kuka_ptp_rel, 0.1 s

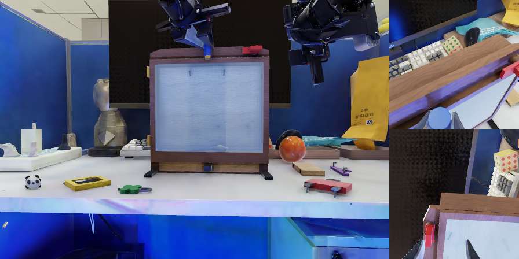R joints 23 79 45 33 26 83, 436 -204 264, 100 -6 -5, -6 -13 -99, 32. L joints -36 121 123 -27 -2 2, 519 -46 294, 75 -50 -42, -56 -83 0, 16. Camera -39 -17 124, 100 0 -3, 0 -100 0

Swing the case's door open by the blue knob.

R: PTP_REL {A1 -0.63, A2 -0.22, A3 -0.55, A4 -0.97, A5 -0.97, A6 -2.41}
R: GRIP(36.1)
L: PTP_REL {A1 -0.05, A2 -0.38, A3 -0.42, A4 -0.13, A5 -0.03, A6 -0.10}
L: GRIP(0.0)
